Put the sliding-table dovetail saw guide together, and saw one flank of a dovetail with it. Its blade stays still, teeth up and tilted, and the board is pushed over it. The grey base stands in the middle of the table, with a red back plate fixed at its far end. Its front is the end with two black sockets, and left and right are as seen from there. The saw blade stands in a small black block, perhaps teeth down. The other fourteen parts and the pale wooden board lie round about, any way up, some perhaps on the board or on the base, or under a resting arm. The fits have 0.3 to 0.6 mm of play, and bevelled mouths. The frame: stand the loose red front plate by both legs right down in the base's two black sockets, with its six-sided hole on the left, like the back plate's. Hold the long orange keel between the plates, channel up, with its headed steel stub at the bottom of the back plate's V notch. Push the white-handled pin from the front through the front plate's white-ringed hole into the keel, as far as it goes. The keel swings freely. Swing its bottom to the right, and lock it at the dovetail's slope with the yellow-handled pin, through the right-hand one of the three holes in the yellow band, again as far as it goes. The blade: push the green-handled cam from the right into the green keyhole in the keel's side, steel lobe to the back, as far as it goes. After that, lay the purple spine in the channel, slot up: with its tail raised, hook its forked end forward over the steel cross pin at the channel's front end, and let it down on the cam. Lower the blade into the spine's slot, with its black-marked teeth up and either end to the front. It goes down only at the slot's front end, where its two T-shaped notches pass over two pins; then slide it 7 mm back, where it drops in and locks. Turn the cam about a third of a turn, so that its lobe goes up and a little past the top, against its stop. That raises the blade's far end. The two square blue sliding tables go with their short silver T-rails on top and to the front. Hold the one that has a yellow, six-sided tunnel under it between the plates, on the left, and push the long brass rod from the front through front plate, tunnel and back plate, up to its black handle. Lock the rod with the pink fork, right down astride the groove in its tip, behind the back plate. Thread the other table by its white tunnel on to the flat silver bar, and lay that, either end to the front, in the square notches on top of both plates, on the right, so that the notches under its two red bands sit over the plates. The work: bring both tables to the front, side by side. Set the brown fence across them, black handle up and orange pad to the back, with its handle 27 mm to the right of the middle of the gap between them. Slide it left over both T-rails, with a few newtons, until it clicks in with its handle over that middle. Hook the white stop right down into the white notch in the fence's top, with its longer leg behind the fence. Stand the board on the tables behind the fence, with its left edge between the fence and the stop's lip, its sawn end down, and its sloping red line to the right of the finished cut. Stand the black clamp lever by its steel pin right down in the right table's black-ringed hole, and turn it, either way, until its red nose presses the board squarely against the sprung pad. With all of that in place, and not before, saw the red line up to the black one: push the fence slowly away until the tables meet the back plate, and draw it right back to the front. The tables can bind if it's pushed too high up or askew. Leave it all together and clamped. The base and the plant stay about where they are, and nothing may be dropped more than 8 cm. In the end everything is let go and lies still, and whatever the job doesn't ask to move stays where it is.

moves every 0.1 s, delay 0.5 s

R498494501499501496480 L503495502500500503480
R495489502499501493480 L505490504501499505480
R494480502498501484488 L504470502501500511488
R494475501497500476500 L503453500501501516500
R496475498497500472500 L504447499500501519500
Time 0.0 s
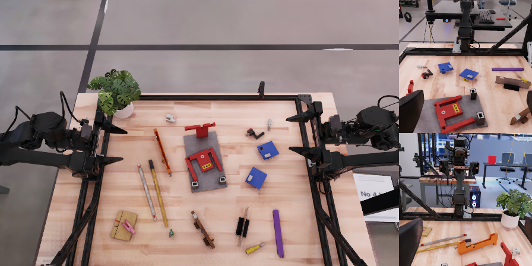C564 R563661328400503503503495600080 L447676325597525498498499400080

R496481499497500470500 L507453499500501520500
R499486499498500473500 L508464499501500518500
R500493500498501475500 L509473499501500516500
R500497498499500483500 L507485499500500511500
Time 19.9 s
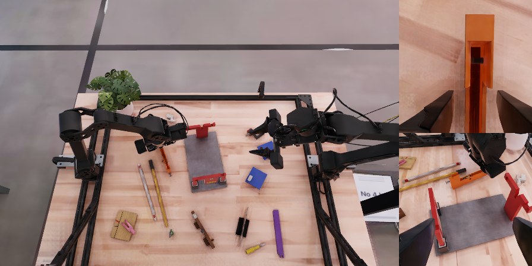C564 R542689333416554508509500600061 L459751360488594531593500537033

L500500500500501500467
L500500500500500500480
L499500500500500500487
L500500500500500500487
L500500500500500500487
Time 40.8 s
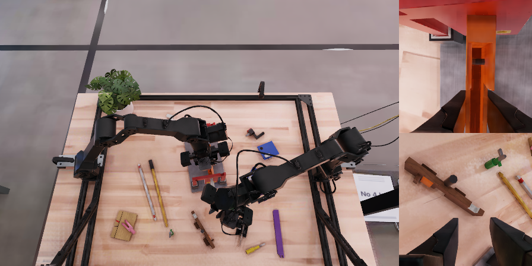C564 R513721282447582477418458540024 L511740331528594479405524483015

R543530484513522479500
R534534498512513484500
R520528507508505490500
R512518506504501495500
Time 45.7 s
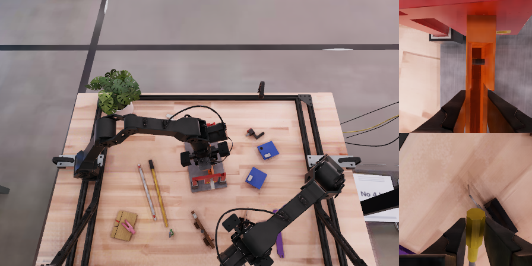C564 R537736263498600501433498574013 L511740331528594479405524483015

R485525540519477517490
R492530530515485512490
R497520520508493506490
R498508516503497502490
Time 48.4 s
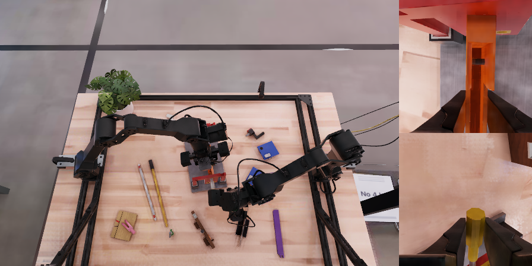C564 R517745300443581510418444487013 L511740331528594479405524483015

R499500504
R499500504
R500500504
R500500505
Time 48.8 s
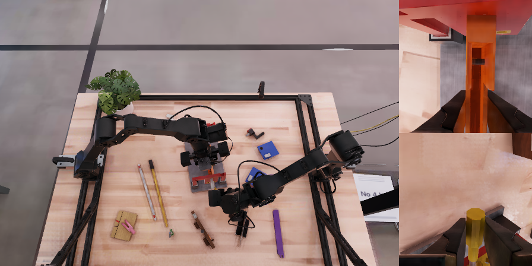C564 R516745301442580515419444484013 L511740331528594479405524483015

R499500504
R499500504
R499500505
R499500504
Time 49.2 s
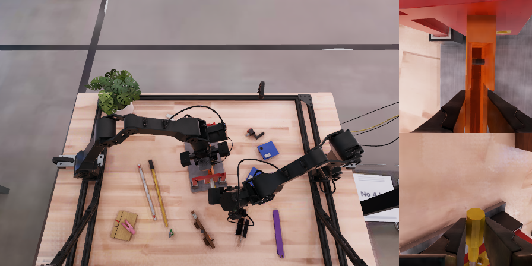C564 R516746303442580515419444484013 L511740331528594479405524483015

R499499504
R499499505
R499499504
R498499505
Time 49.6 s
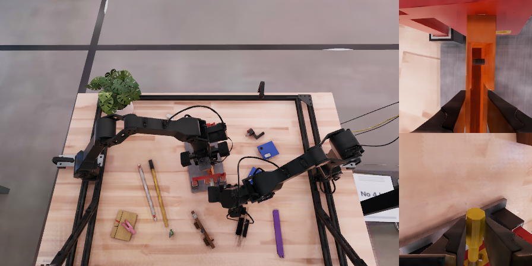C564 R516746305442580515419444484013 L511740331528594479405524483015

R499499504
R499500505
R499500505
R499500504
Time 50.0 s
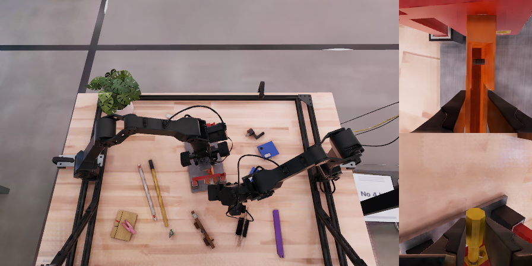C564 R516746306442580514419444484013 L511740331528594479404524483015

R499500503
R499500503
R499500503
R499499503
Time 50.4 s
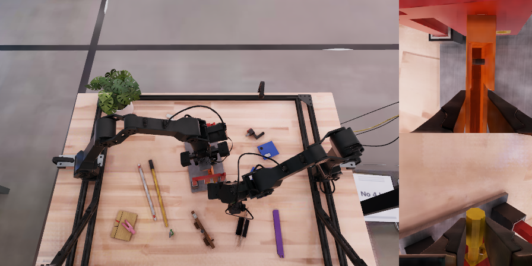C564 R516746307442580514419444484013 L511740331528594479404524483015

R499499503
R499500503
R499500503
R500500501500501500514 L500500500500500500514
R500499499500500500508 L500499500500500500512
R499499501501500500506 L500501499500500500510
hold
R501497499 L499497501
R504495499 L497494501
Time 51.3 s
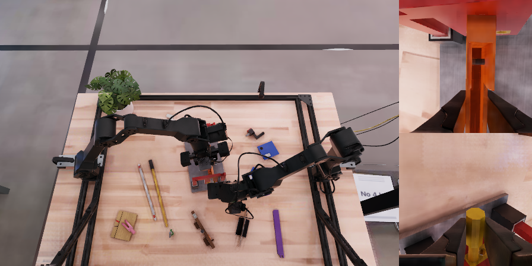C564 R516746307442580513419444484013 L511740331528594479404524483015

R508489498 L496487503
R512484498 L494482504
R514476500497503501525 L489478498500500500508
R514471504495506502525 L485477491500501501508
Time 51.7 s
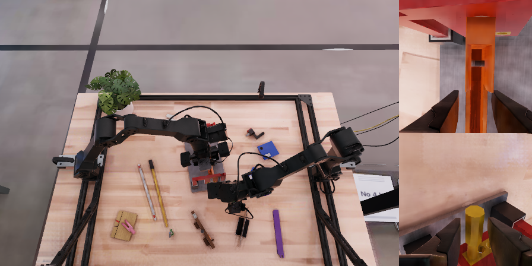C564 R516745308442580514419444484020 L511740331528594479404524483026

R520459511490511504515 L474475477501502504505
R526448515486515506500 L464472467501503505500
R527447521478523509500 L461479455502505507500
R524450524472528511500 L464489449503505508500
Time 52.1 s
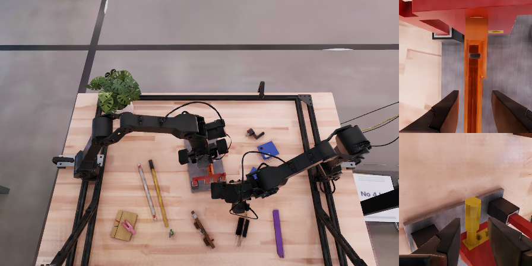C564 R519740307442580514419444484025 L509735332527594479405524482027

R518458524468531512500 L466500444505506509500
R514464523467530512500 L466505444506506509500
R511468522467530513500 L466509445508507508500
R511469522467529513500 L466511446508507507500
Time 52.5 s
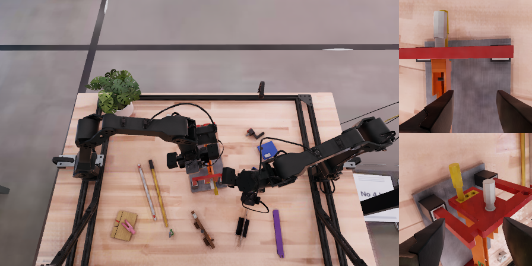C564 R527723311439578512422438508045 L498724322522595479403519486033

R512470520466528514500 L471519447509506505500
R513470521465528514500 L477526448509506504500
R513474518468524513500 L490533456507505503500
R513476515472520512500 L502535464505503501500
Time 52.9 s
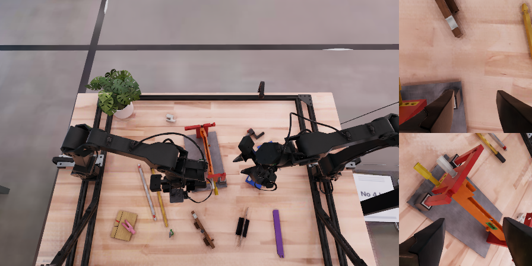C564 R534706321430571508448442563045 L484724299508598485400508496033

R509485510481514508500 L505527478503502500500
R506490506488509506500 L503517486
R503496502494503502500 L502507494
L501502498
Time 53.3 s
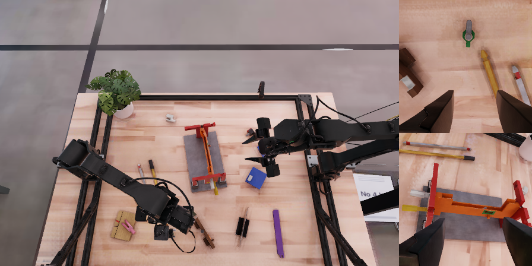C564 R539694329421560507490475596045 L474732278500600497400501506033

hold
hold
hold
hold
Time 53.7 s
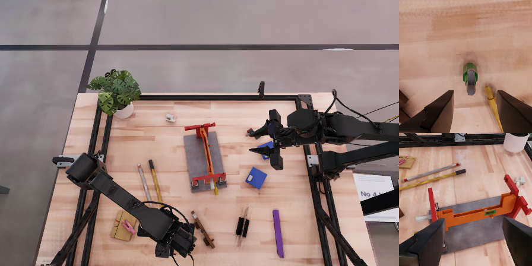C564 R542688333416553508509499600045 L474742270500600501400500508033

L500506500
L501513500
L502519500
L502523500
L501521500
L500517500
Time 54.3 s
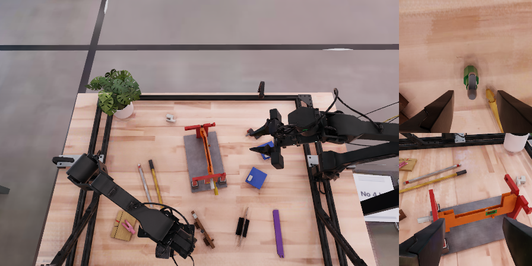C564 R542688333416553507509501600045 L475743270500600500400500509033

L501511500
L500507501
L500503500
hold
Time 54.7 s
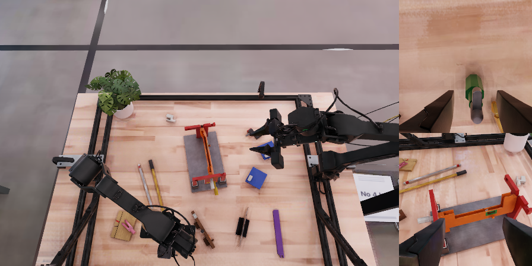C564 R542688333416553507509501600045 L475749270500600500400500508033

hold
hold
R492500500502496503485 L500500500500500499468
R485498501503492506485 L500500500500500500468
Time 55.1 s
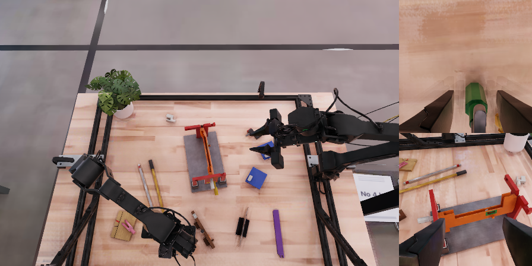C564 R542688333416553507509501600045 L475754270500600500400500508033

R475495504509484513490 L500500500501500500480
R469492507514478519500 L500500500500500500487
R474493510520476523500 L500496501500500500487
R482494512522477524500 L499493500500500500487
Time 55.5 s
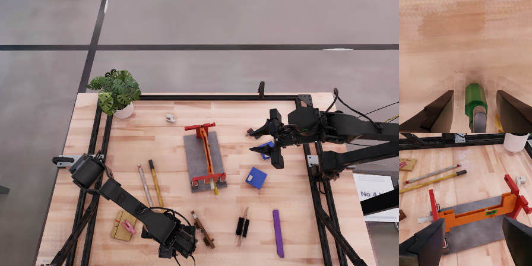C564 R542688333416553507509500600042 L475754270500600500400500508027

R493499514525480523500 L499483500
R501502513527481523500 L499476500
R509516511527484520500 L509472501499495497490
R513527508525486519500 L517472502497490493490
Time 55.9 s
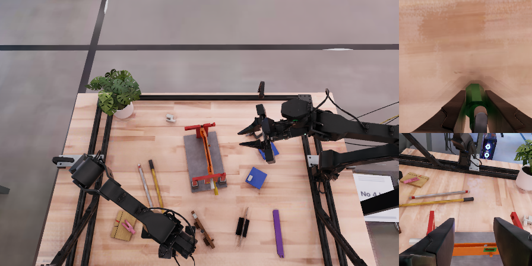C564 R532686335407535493487486598030 L475754270500600501400500508015

R515535502519490514500 L536472507494478486490
R515535499514494510500 L550471511491469480490
R512525497508496505500 L557478517488464478490
R508516497505497503500 L557485519486464477490
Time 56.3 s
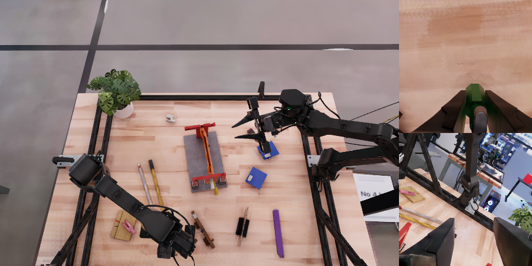C564 R529686341404510473472448580030 L475747270501600500400501508015

R504506499503499502500 L554489523484464477490
R502503499 L552488527483465477490
L547486531481466477490
L543485534480467477490
